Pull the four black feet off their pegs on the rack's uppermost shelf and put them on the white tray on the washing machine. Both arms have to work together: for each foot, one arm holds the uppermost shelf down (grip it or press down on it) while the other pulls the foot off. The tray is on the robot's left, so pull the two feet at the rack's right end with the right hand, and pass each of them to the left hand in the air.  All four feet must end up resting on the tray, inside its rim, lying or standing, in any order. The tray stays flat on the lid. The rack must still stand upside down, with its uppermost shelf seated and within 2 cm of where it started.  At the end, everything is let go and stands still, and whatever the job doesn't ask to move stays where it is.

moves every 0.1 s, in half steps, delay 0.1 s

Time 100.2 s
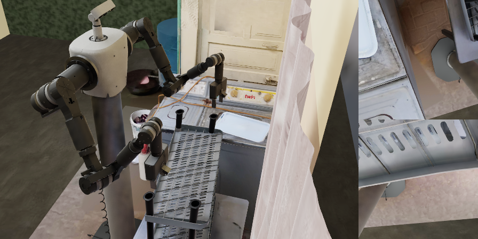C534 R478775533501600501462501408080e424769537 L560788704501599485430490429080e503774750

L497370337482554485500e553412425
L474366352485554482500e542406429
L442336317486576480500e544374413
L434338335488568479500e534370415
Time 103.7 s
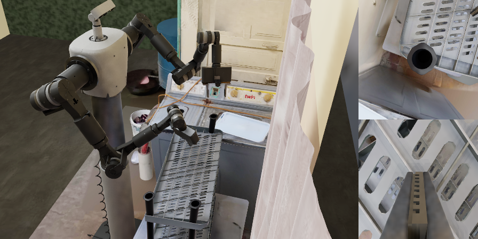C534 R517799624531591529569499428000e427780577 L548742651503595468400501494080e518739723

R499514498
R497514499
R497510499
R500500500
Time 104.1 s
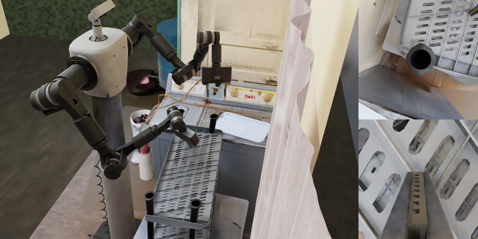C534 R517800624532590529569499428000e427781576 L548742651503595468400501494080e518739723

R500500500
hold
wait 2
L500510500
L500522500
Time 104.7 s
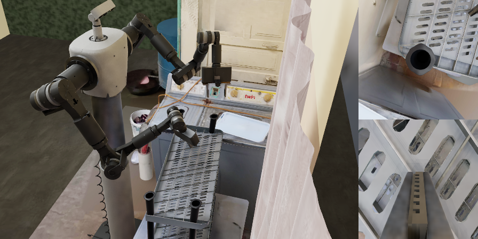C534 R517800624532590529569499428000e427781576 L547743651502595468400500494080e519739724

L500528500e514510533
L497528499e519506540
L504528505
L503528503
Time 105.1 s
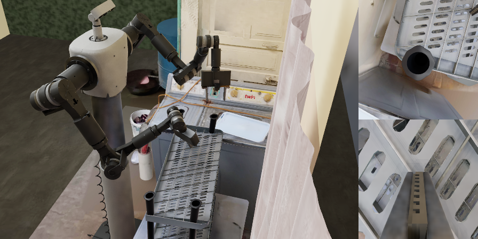C534 R517800624532590529569499428000e427781576 L547748651502595468400500494080e520741728

L501528502
L498528501e512508532
L498528501e515504535
L505528507
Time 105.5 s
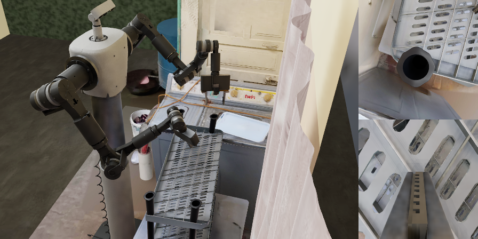C534 R517800624532590529569499428000e427781576 L547754651502595468400500495080e521744732

L501526502
L498528501
L498528501e507510523
L500528500e507506525
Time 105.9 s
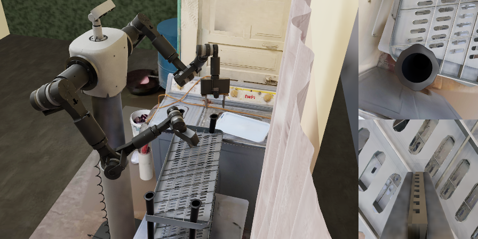C534 R517800624532590529569499428000e427781576 L546760650502595467400500494080e521746735

L503528503
L501528502
L498528501
L498526501
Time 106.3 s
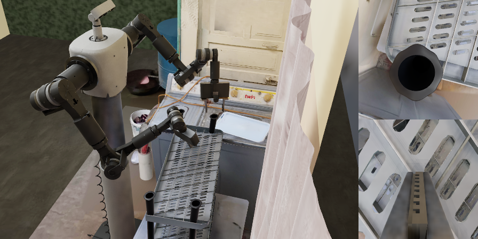C534 R517800624532590529569499428000e427781576 L546765650502595468400500494080e521748738

L498528501
L498528501499498498500e503510518
L498528501499498498490e503508520
L501530504500500500490
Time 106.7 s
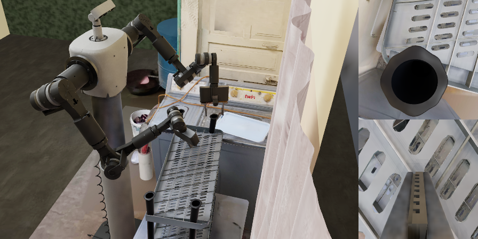C534 R517800624532590529569499428000e427781576 L546771650503594467400501494073e520751740

L501530502
L501528502
L500528500
L501528502
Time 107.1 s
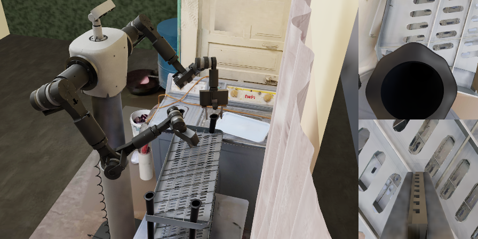C534 R517800624532590529569499428000e427781576 L546777650503594467400501494071e520754742

L499518503502500499460
L498506501502500499460
L499500498500500500460
L500500500500500500460
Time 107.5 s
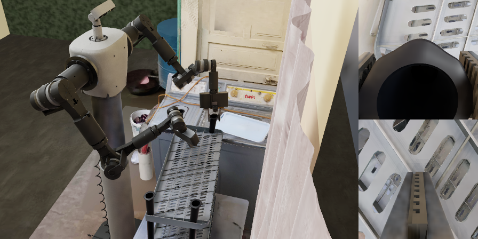C534 R517801624532590529569499428000e427781576 L547779650504594467400502493048e519755743

L500500500500500500460
L500500500500500500460
L500494500
L500488500
L500480500
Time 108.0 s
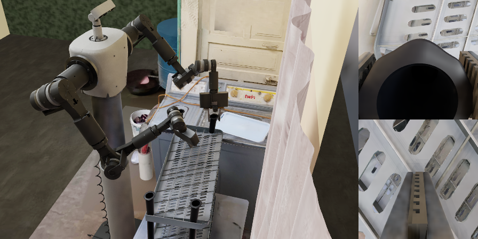C534 R517800625532590529569499428000e427781576 L547779651503595468400501493048e520754743

L500474500
L499450498
L499430498
L514426531498492501490
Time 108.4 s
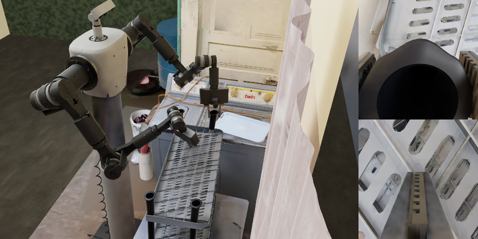C534 R517800625532590530569499428000e427781576 L546769651503595469400501493048e522751742

L526430565498484501490
L519462544499490498490
L509490512
hold
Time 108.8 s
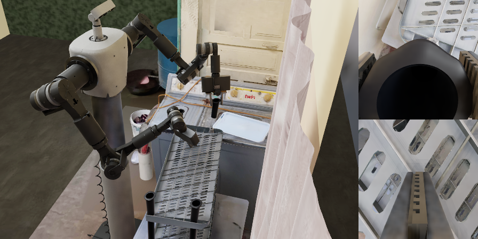C534 R517800625532590530569499428000e427781576 L549760659505595468401501486048e524748745

hold
L513522512499498503490e497514516
L553578551493490511490e488548558
L598652613490480519490e472586613
L625716686491470521490e449606660
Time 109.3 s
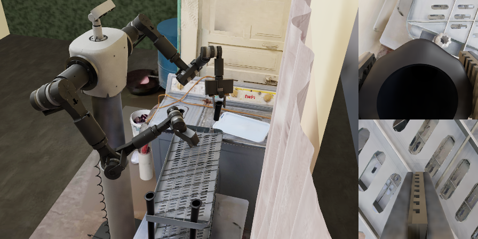C534 R517800625532590530569499428000e427781576 L560775669501593462402494481048e521755755

L574644635499478513490e463564606
L567660680502474510490e447558620
L597710777500466500490e416568675
L555648710507474502490e439542621
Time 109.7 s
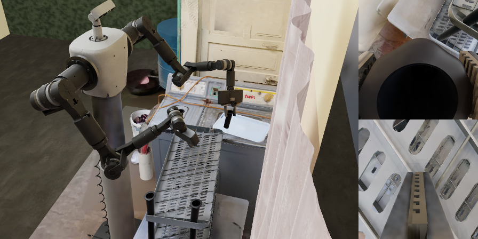C534 R517800625532590530569499428000e427781576 L581813711504591459408488462048e510769782

L530628724512476498490e436524614
L543632791512476487490e417516642
L515588706513482495490e445506593
L500556660514488497490e459498567
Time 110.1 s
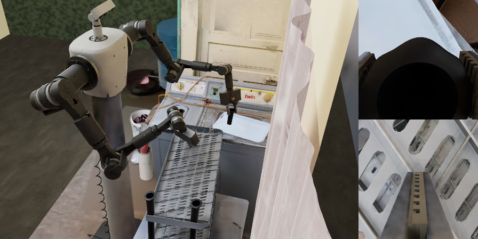C534 R517800625532590530569499428000e427781576 L587836758514594469415495448048e497775807

L508538636510492492490e465494556
L499520577507494497490e480496533
L497506516
hold
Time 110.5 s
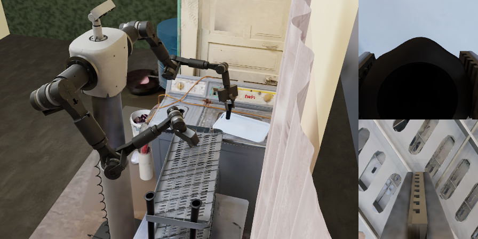C534 R517800625532590530569499428000e427781576 L588840774518595474416501445048e492774815

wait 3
L500502500
L500504500
L500504500
L498504501
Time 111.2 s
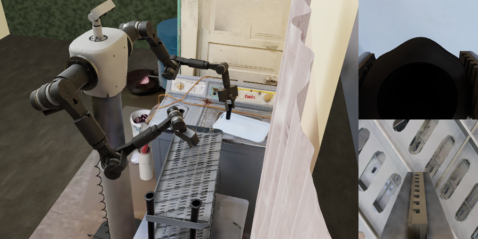C534 R517800625532590530569499428000e427781576 L589841774518595474417501445048e492774815

L498504501
L500506500
L500506500
L500504500
L500504500
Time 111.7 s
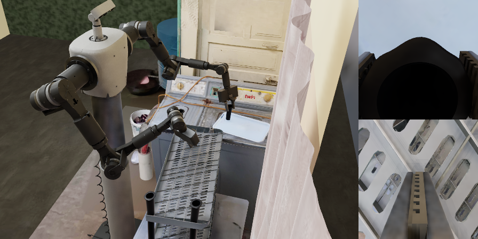C534 R517800625532590530569499428000e427781576 L589842774518595473417501445048e492774815

L499504498
L499504498
L500506500
L500506500
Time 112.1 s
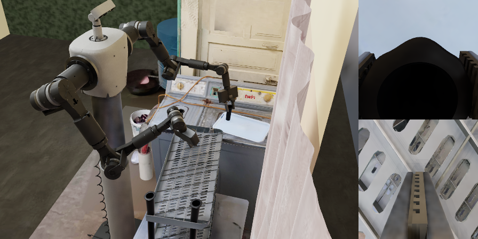C534 R517800625532590530569499428000e427781576 L589843774518595473417501445048e492774815

L499504498
L500504500
L500506500
L498506501
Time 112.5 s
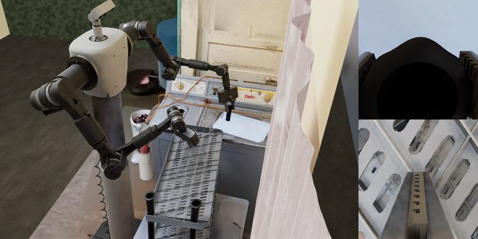C534 R517800625532590530569499428000e427781576 L589844774518595473417501445048e492775814

L498504501
L499504498
L499506498
L500500500
L500500500
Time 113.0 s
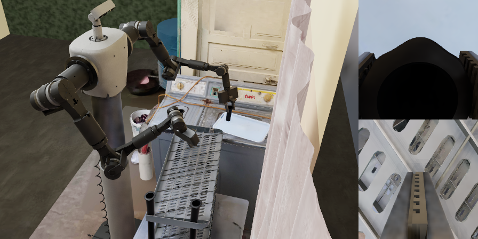C534 R517800625532590530569499428000e427781576 L589844774519594473417501445048e492775814

L499500498
L498498501
hold
L500500500500500500521
L500500500500500500521
L498502501500500500516
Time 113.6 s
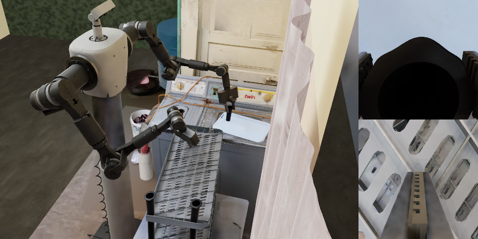C534 R517800625532590530569499428000e427781576 L589844774519595473416501445068e492775814

hold
hold
hold
L500482500
L500464500
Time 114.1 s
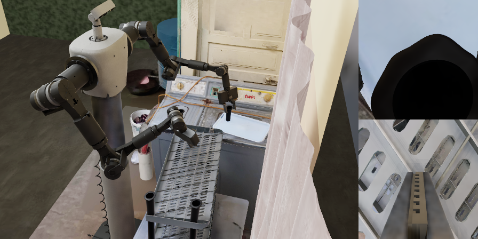C534 R517800625532590530569499428000e427781576 L588843773518595473416501445068e492774815

L503434501
L503410501
L503396503507512502512
L503390503514522503512
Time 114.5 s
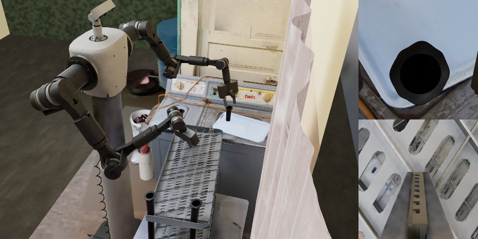C534 R517800625532590530569499428000e427781576 L587827774515595475415500448076e496769817

L508386504516524503500
L508386504516526503500
L510382503515526501500
L509384501515524501500
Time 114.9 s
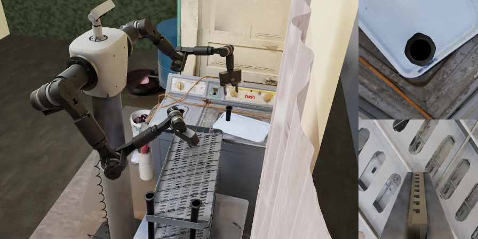C534 R517800625532590530569499428000e427781576 L587804774508598484406502466079e506758819

L508430499509514501500
L508476499
hold
hold
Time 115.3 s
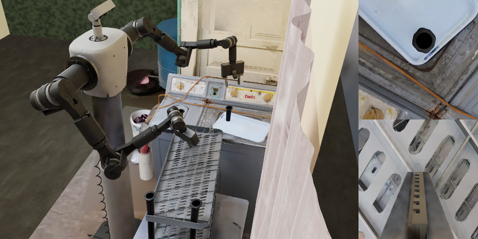C534 R517800625532590530569499428000e427781576 L588795774507599487404503472079e511752819

hold
L495502487e500504496
L484506452498500505500e507510478
L467510406493500511500e517518453
L447506359493504515500e525524429
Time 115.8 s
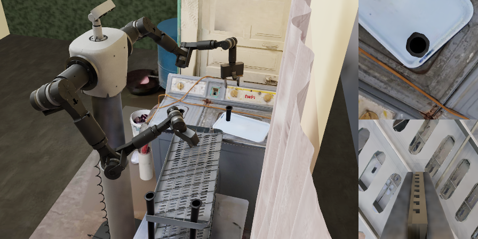C534 R517800625532590530569499428000e427781576 L585796765503599486404498471079e513753813

L429500326494506517500e531524405
L412486300496508517500e532522386
L395470287497512516500e534516368
L379454285501514515500e530506352
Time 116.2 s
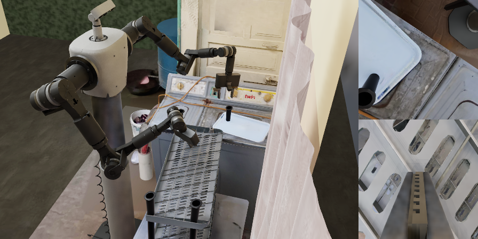C534 R517800625532590530569499428000e427781576 L566794726489598485405485474079e519757792

L367436292504516509500e526496341
L358422308505518502500e518482337
L355414328507518497500e509470336
L356410353510518492500e501460342
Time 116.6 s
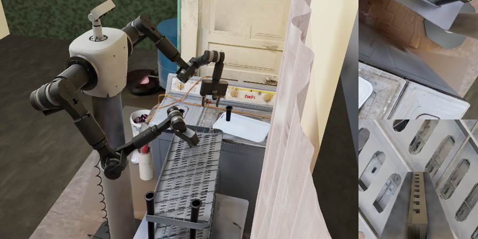C534 R517800625532590530569499428000e427781576 L537780687483598492403482482079e523754761

L363412378508518486500e492454352
L374416404504516483500e483452370
L392426427504512483500e480454388
L413438445503510484500e478458408
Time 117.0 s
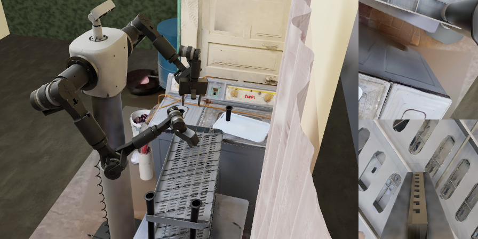C534 R517800625532590530569499428000e427781576 L511763667494600500401494490079e521746734

L435454462501508487500e482466434
L463472480499504492500e490480461
L486488490e495492487
L497498497
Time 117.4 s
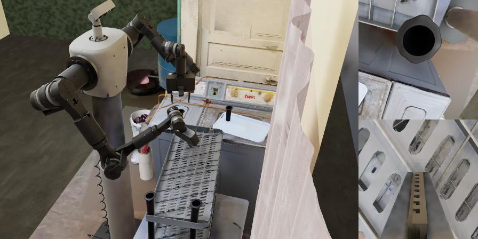C534 R517800625532590530569499428000e427781576 L502756662500600500400500494079e518741723

hold
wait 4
L500510500
L500520500
L500524500
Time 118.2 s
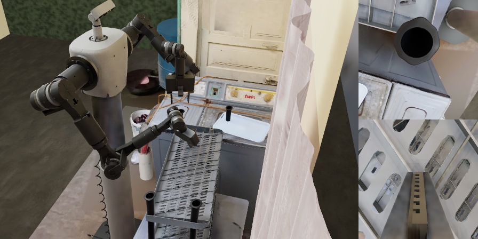C534 R517800625532590530569499428000e427781576 L502758662500600500400500494079e518742724

L500524500
L499524503
L499524503
L501524502
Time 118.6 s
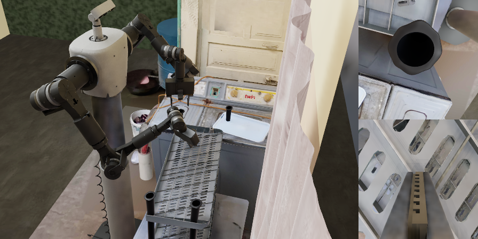C534 R517800625532590530569499428000e427781576 L502763662500600500400500494079e518745725

L501526502
L500526500
L500524500
L501526502502500499491e485524501
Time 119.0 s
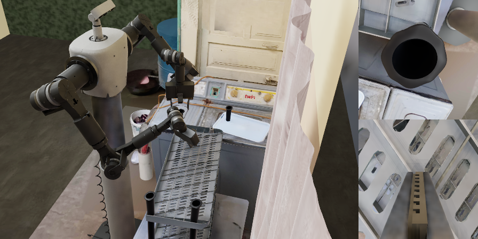C534 R517800625532590530569499428000e427781576 L501768661500600500400500494079e517748727

L501528502502500499491e483528500
L496528500
L498528501
L499528503
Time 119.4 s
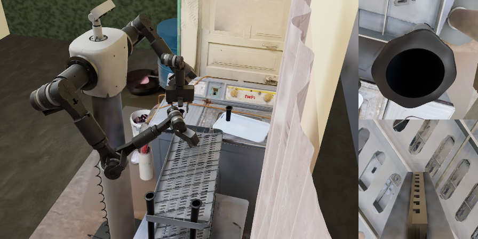C534 R517800625532590530569499428000e427781576 L502773661501600500400501494071e514753728

L499530503e482530503
Re500498489 L501518502500500500460e482524498
Re500498489 L498506501501500502460
L500500500500500500460
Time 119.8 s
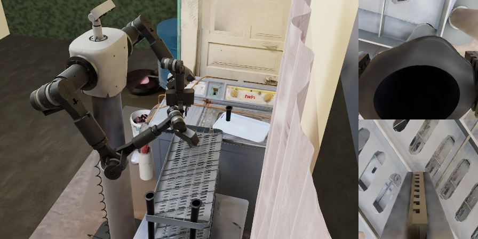C534 R517800625532590530569499428000e427781575 L502778662501600501400501494047e512756729

L500500500500500500460
L500500500500500500460
L500500500500500500460
L500494500
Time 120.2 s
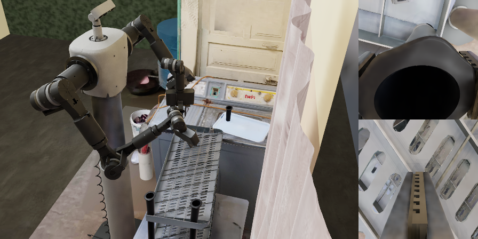C534 R517800625532590530569499428000e427780575 L502778662501600501400501494047e512756729

L500488500
L499480498
L499472498
L499470498
L499470498e496492482
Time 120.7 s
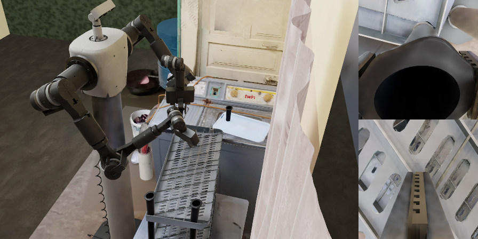C534 R517800625532590530570499428000e427780575 L502773662501600501400501494047e513754727

L501470497e496490482
L499472496
L499472498
L500478500
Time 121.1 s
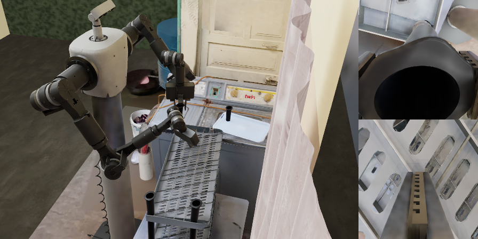C534 R517800625532590530570499428000e428780575 L502767662501600501400501494047e513751724

R499454498498510505540 L535462515500488500490
R497408499495522510540 L569442532500476500490
R504386500495524508540 L582432538499472498490e551442534
R508382504495522508540 L582432538499472498490e556434541
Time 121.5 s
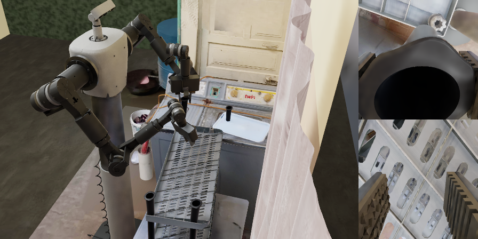C534 R515788623528594522559501419049e434775577 L512756667500600501402500481047e517745725

R506428504497512503531e544454505 L554458525499484498490
R507474506501502497513e515482490 L517488506
hold
hold
